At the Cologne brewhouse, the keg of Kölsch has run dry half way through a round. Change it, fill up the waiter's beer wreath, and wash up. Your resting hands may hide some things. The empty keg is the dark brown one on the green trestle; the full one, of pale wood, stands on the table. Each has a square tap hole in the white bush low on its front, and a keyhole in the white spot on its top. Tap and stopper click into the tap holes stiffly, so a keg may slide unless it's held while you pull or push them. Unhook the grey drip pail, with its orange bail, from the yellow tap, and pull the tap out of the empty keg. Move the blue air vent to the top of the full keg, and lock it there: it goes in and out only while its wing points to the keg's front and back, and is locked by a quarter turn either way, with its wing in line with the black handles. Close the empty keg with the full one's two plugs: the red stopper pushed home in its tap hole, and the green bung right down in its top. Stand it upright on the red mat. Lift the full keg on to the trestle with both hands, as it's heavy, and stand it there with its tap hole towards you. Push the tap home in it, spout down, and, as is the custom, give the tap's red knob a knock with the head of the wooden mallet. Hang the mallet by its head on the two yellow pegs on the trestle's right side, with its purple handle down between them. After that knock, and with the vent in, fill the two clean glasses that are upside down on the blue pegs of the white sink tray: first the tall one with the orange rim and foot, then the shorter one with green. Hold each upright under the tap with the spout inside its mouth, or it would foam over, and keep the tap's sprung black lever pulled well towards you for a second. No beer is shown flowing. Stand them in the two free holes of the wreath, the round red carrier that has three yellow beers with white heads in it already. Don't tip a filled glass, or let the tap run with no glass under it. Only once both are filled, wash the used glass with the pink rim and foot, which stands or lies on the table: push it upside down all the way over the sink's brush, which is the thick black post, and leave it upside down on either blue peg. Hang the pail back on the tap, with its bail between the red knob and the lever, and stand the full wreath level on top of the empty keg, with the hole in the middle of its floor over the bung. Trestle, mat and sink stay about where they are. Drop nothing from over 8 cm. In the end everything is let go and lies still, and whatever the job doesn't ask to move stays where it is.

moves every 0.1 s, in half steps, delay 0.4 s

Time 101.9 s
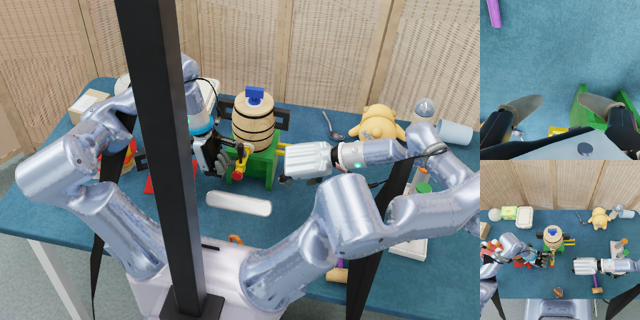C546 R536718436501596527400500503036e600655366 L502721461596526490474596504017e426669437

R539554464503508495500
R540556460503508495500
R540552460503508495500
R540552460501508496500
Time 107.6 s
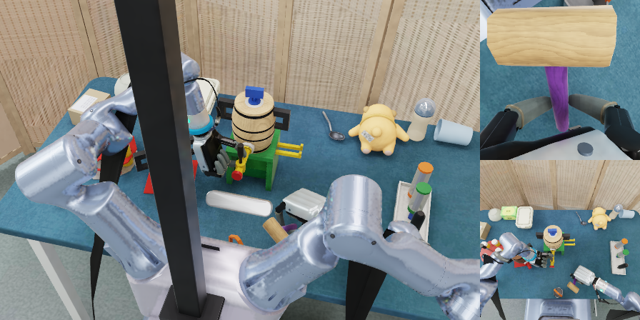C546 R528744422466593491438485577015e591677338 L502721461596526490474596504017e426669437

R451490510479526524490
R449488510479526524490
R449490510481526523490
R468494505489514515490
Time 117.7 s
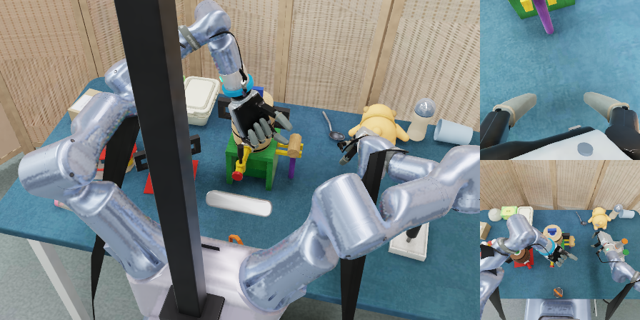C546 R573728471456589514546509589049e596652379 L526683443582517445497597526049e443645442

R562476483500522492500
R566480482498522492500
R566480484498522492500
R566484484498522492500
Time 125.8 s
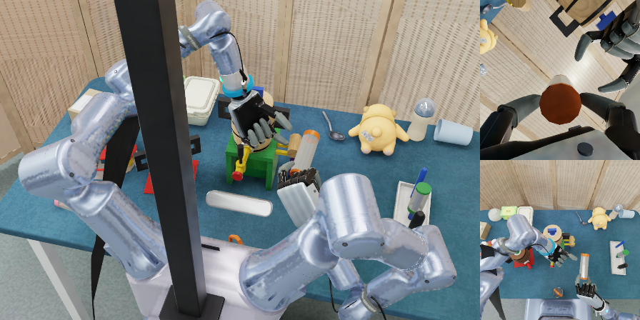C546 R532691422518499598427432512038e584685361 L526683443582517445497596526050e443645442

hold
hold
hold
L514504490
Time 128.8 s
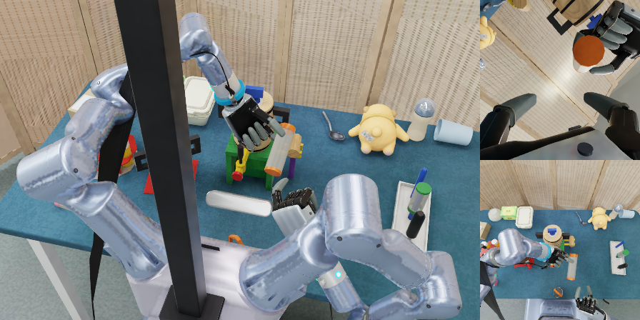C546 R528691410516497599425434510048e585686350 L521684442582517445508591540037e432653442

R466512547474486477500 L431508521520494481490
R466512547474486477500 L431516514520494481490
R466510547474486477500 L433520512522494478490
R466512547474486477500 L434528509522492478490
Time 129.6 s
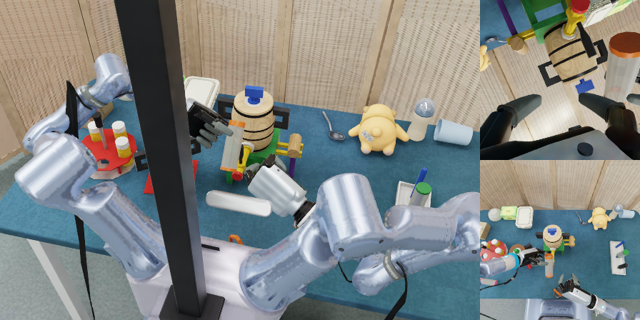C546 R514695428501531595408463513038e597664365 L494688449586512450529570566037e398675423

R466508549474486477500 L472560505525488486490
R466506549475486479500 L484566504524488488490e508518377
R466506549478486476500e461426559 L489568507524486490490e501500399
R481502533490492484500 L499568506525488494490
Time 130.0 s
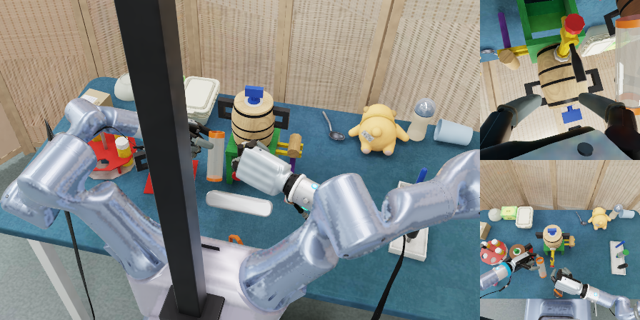C546 R507698438499549587403479510038e597650377 L483698449589511456532553578037e391689397

R495496515501498494500 L505566511523486494490
L515562511524488496490e496492474
L519560512524488498490e473484506
L519558510525492502490
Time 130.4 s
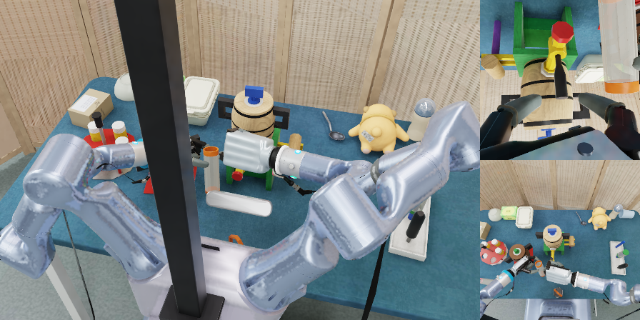C546 R500700446498564577400493503038e591636388 L480712449592514464530534589037e392693375

L519548510521494503490
L515536511517494504490e499504531
L510518508511496502490
L510514506506498501490
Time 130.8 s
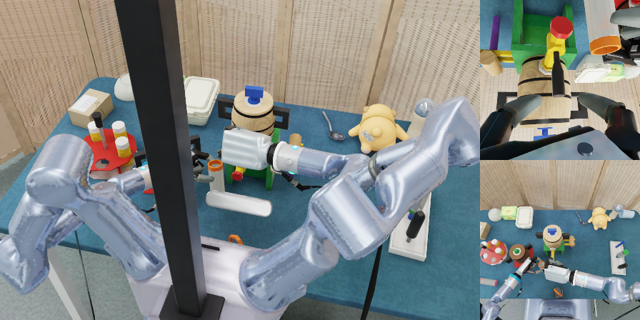C546 R500700447499564577400495503038e590635389 L483724451594519473524520595037e393693369

L510516506509498502490
L511518504509498502490
L511514504506498501490
L509512504506498501490
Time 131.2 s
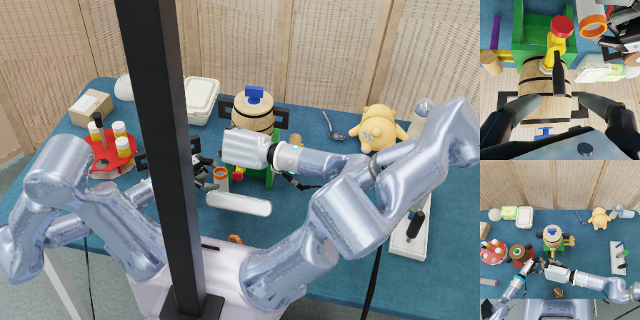C546 R500700447499564577400495503038e591635389 L486732453595524479520509598037e391692376

L509512504507498503490
L509510504507500503490
L509510502506500501490e505502519
L504506501
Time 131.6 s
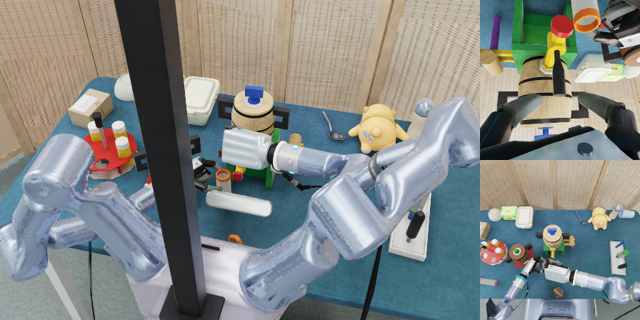C546 R500700447499564577400495503038e591635389 L488736453595526481518504598037e392694378

hold
hold
hold
hold
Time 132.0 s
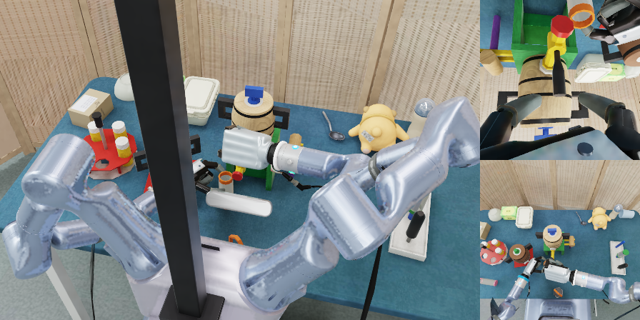C546 R500700447499564577400495503038e591635389 L489738454595528483518501598037e394695380

R498510511 L519506502
R499520523 L540512503
R496524528500498498500 L552504504
R494524526 L551494506
R494518518 L530478505
R496512509 L511466504
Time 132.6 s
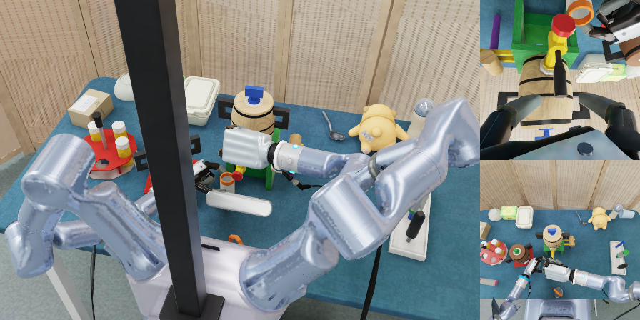C546 R500701449500564577400495504038e590636390 L491739454594529483518500598037e396696380

R497506503498500500471 L499474504e495498495
R498502500500500500471 L497490503e488496511
R498502499500500500491
R497502497
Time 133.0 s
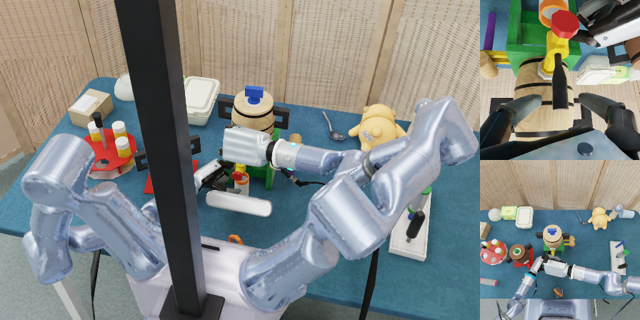C546 R500705454500564577400496503038e588638393 L499737454594529482519500598037e402699379

R496502491512498497500
R497504486525498494500
R496506482527500494500
R496506482527502494500 Le489494521
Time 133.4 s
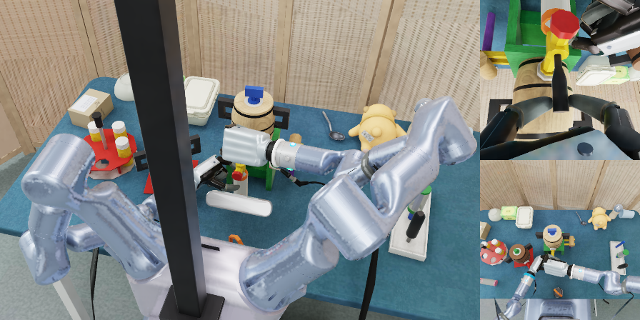C546 R500705455500564577400496503014e588639393 L499735455595528483517500598037e401699378

R496508482527502494500 Le486494526
R496508482527500494500
R496510484527500494500
R496510484527500494500
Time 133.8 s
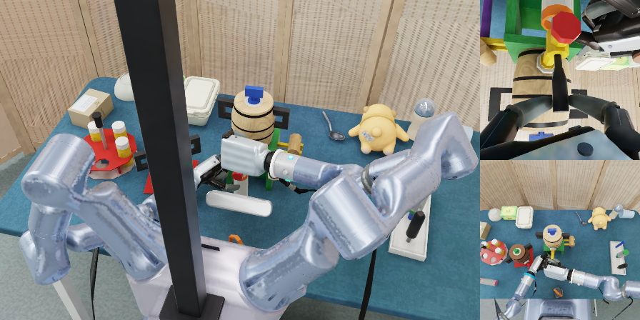C546 R499705452502548588400502502014e590646390 L499735455595528483517500598037e401698379

R496508491516500498500 Le487492530
R496510491518500496500 Le486490534
R497510488525500492500
R498510490516500496500
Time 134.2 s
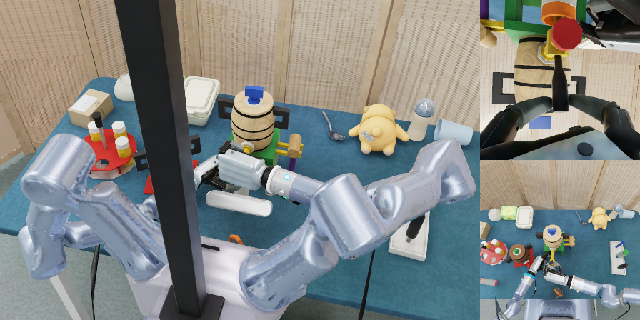C546 R499706449504528596400507502014e591656386 L499735455595528483518500598037e400698382

R499506494
R499504496 Le494494520
R500504498 Le494496518
R500504498
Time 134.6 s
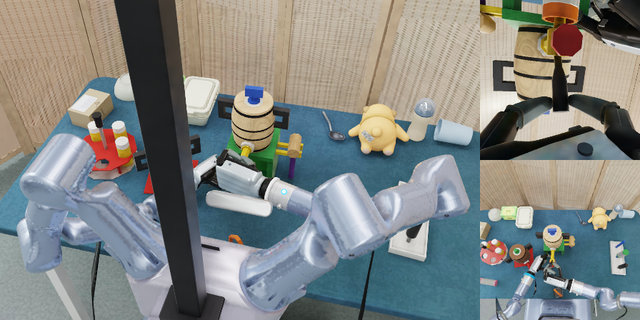C546 R498707448505513599401510504014e590663383 L499735455595527483518500598037e398697385

R500504498
R500504498
R500504498
R500504498
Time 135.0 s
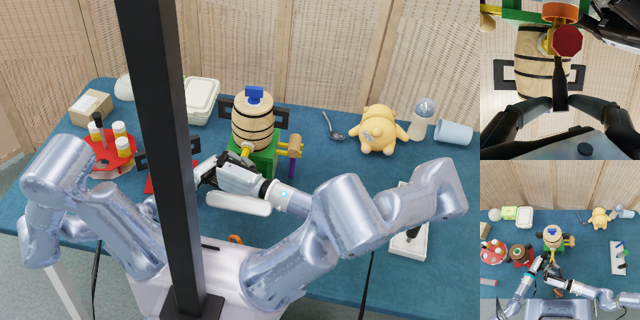C546 R498707448505512599401510504014e590664383 L499735455595528483518500598037e398696386

R500504498
hold
hold
hold
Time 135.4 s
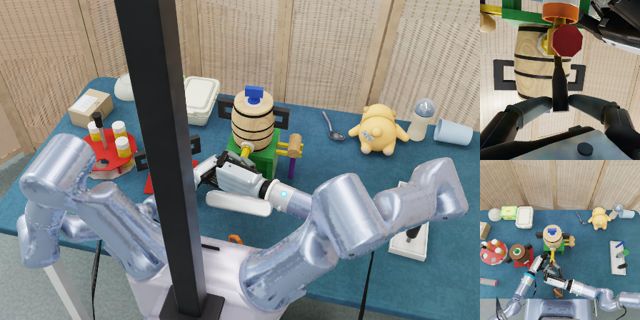C546 R498707447505512599401510504014e590664383 L499735455595528483517500598037e397696386

hold
R501498504486500503500
R502494510475500506500
R504486516471500507500
R504482518471500509500 Le495494522
R504486516471500509500 Le494492526
R504486516473500506500
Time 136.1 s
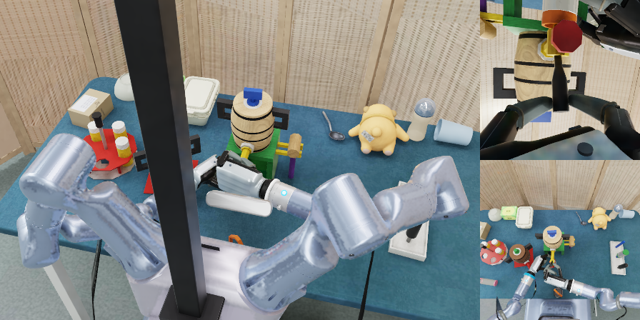C546 R498708448505520598400509503014e590662384 L499735455595528483517500598037e397696387

R504488516473500506500
R504488516471500507500
R502490518471500507500 Le496492526
R502492518473498506500 Le494492528
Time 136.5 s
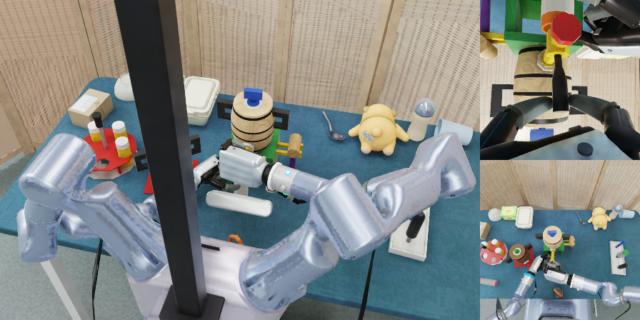C546 R499707450503542591400502503014e590652388 L499735455595528483518500598037e397695389

R502492510486498503500 L500508500
R501492504 L500514500
L500516498
L501514498
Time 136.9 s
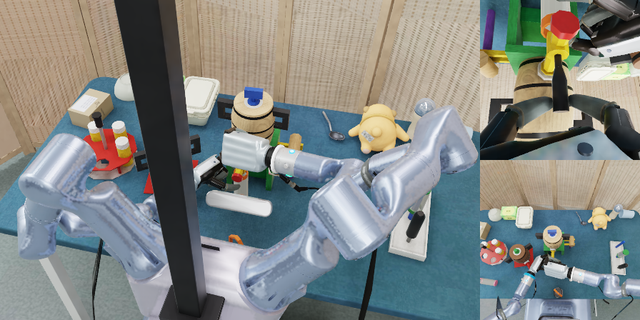C546 R500706453500562578400496504014e588641392 L499735455595527483517500598037e396695391

L500514498e505494528
L500512500e503494530
L500506500
hold
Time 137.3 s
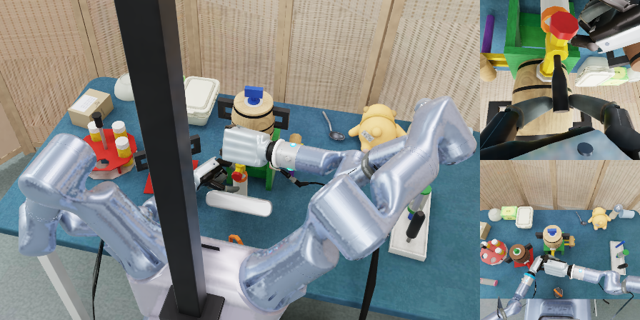C546 R500705454499565576400495503014e587638394 L498738455595527483517501599037e396695393

hold
hold
R500500502500500500527 L473498498
R500502502500500500527 L445498495
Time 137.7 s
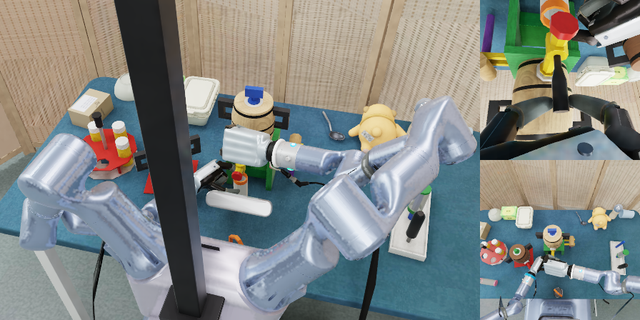C546 R500705454499565576400496503014e587638394 L499740455595528483518500598037e397694395

R498500500502500500515 L432488491501494504490
R496494501502500501505 L433478485499488504490
R497478478 L438470482494482501490
R498460455 L434474483492480502490
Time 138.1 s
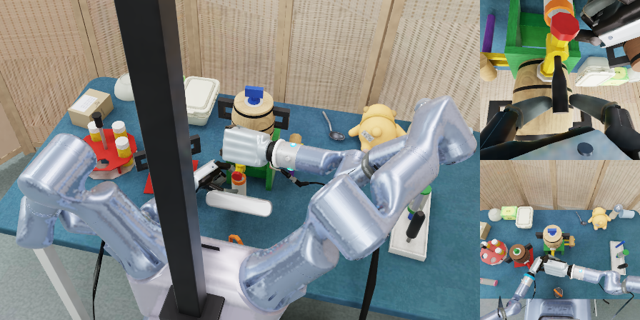C546 R500706454500565576400496503022e587638394 L496739454595527483518501598037e395693395

R519466450494506510524 L435474485492478500490
R541482455490514517524 L433476485492478502490
R559496461488518519514 L432478490494478501490e478474433
R561498463487520522505 L430480492497478503490e482474434
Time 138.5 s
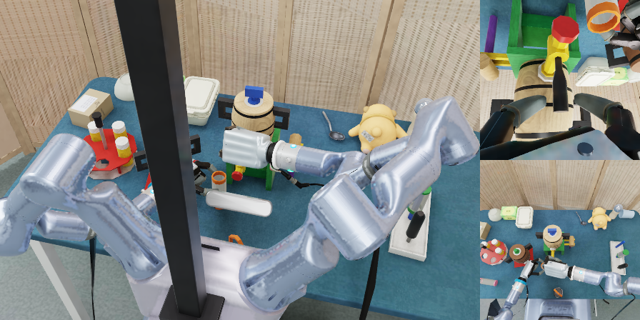C546 R500704451500564576400496503029e589637392 L483735451595529490510502600037e386688387

R565500470487522522500 L428482499497478505490
R566500474485522524500 L430480500499478504490
R569498479487520524500 L429484505499478504490
R571498485489520521500 L430486506501478504490
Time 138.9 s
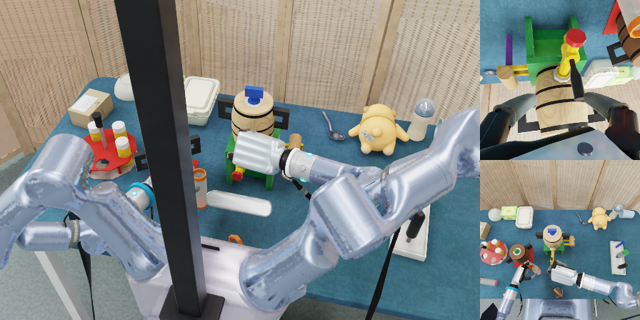C546 R506700443498569572401486511049e594636384 L472730449595530501497506600037e381684376

R573500489488522519500 L431486510500480502490
R572500491486524520500 L427488513501480504490
R573500495486524520500 L428490519501480504490e499482469
R574500499488522519500 L429492521502480501490e501486471
